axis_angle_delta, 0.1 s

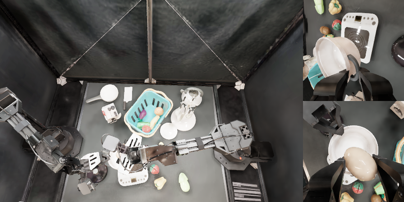R -76 97 242, 16 48 -86, 96 -30 1, 50. L -96 176 180, 20 -54 -82, -26 78 -57, 24. Camera -209 -29 1013, 44 1 -90, 3 -100 0

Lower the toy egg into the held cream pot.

right position: 0.5 0.0 1.9; rotation: 0.96 0.20 -0.19 2.6; gripper: 1.0
left position: -0.1 -0.2 0.3; rotation: -0.67 0.74 0.04 0.7; gripper: 0.0
